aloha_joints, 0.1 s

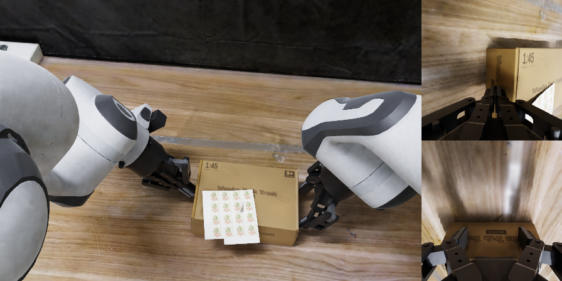R joints 3 31 1 -116 41 142 16, 591 -154 44, 1 41 -91, -100 2 -1, 70. L joints -4 36 -1 -108 -56 131 -5, 605 85 54, -2 -64 -77, -3 -77 64, 2. Camera 126 -1 804, 63 5 -77, 10 -100 1
[-0.075, 0.631, -0.011, -1.893, -0.981, 2.279, -0.079, 0.02, 0.050, 0.547, 0.010, -2.024, 0.713, 2.482, 0.278, 0.83]

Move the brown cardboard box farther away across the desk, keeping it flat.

[-0.077, 0.640, -0.019, -1.888, -0.990, 2.283, -0.074, 0.00, 0.049, 0.556, 0.021, -2.019, 0.725, 2.483, 0.271, 0.83]
